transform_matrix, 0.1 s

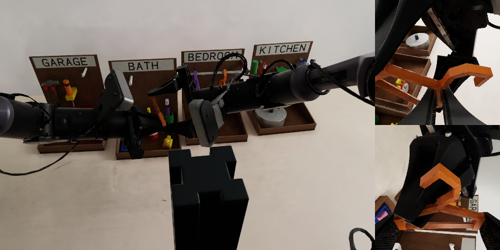R 335 13 218, 22 92 -32, 24 26 93, 78. L 314 19 201, 33 -89 -32, -94 -31 -13, 6. Camera -132 -8 579, 76 -5 -65, -7 -100 0
right matrix: -0.945 0.245 0.217 0.335 0.280 0.262 0.924 0.013 0.169 0.933 -0.316 0.218; gripper: 0.078
left matrix: -0.013 -0.944 0.330 0.314 -0.348 -0.305 -0.886 0.019 0.937 -0.126 -0.324 0.201; gripper: 0.006

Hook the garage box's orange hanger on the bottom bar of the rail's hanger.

right matrix: -0.941 0.255 0.222 0.337 0.288 0.262 0.921 0.013 0.177 0.931 -0.321 0.216; gripper: 0.068
left matrix: -0.006 -0.947 0.322 0.313 -0.347 -0.300 -0.889 0.018 0.938 -0.117 -0.326 0.199; gripper: 0.000
